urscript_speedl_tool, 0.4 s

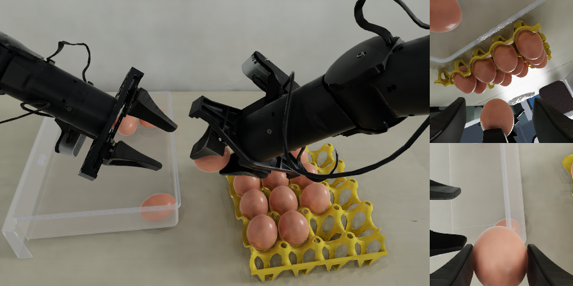R 1 314 332, -61 71 34, 76 64 3, 42. L -77 317 362, 82 58 0, 27 -37 89, 55. Camera 457, 0 66 75, 100 -1 0

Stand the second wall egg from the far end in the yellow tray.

speedl(in_tool([-0.022, 0.102, -0.068, -0.60, -0.09, 0.40]), a=5) # right
rq_move(160) # right
speedl(in_tool([0.128, 0.112, -0.027, 0.52, 0.64, 1.61]), a=5) # left
rq_move(112) # left
